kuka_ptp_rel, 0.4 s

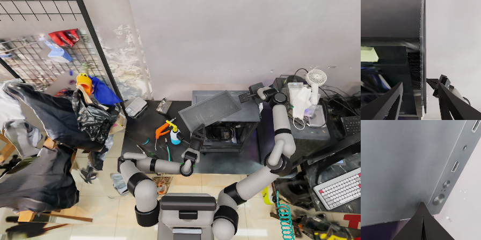R joints 38 145 57 -71 40 -23 -63, 602 -364 467, 44 8 -89, 84 32 44, 0. L joints -48 28 -86 -135 113 -78 16, 408 -79 453, 94 -34 0, -1 -1 100, 44. Camera -107 11 1437, 50 2 -87, 2 -100 -2

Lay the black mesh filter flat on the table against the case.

R: PTP_REL {A1 -0.12, A2 -0.21, A3 0.04, A4 -0.31, A5 -0.15, A6 0.13, A7 0.01}
L: PTP_REL {A1 -1.62, A2 0.32, A3 -0.26, A4 -0.10, A5 5.70, A6 -0.42, A7 -4.34}
L: GRIP(44.9)
